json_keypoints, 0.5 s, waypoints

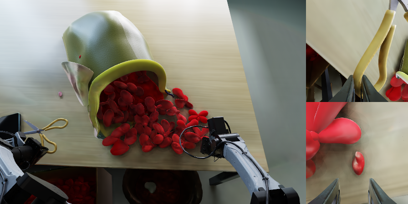R 298 -199 59, 17 -4 -98, -22 -98 0, 35. L 251 498 126, 36 -16 -92, 75 -53 39, 11. Camera 61 53 916, 48 1 -88, 3 -100 1
{"right": {"points": [277.1, -194.2, 176.8, 303.9, -172.4, 58.6, 292.0, -225.8, 58.7]}, "left": {"points": [207.6, 518.0, 236.6, 262.7, 490.1, 132.6, 239.5, 506.8, 120.4]}}

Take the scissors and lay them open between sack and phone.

{"right": {"points": [277.1, -194.4, 176.8, 303.9, -172.5, 58.7, 292.0, -225.7, 58.7]}, "left": {"points": [213.6, 522.1, 161.4, 262.8, 486.6, 57.4, 247.9, 496.8, 48.8]}}
